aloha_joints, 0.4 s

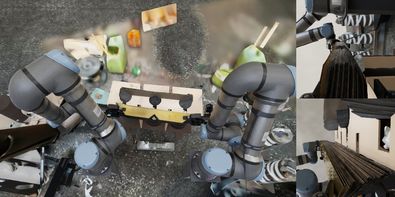R joints -96 -132 -156 7 166 -11, 261 -198 39, 5 97 -24, -3 -24 -97, 66. L joints -42 -119 -138 -97 51 265, 290 170 50, -4 -100 -8, -2 8 -100, 79. Camera -122 1 1061, 45 3 -89, 5 -100 -1
[-0.726, -2.075, -2.416, -1.692, 0.884, 4.619, 0.90, -1.669, -2.304, -2.721, 0.118, 2.898, -0.191, 0.75]

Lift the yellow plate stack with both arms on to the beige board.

[-0.733, -2.091, -2.402, -1.701, 0.877, 4.617, 0.45, -1.658, -2.345, -2.712, 0.204, 2.909, -0.141, 0.29]
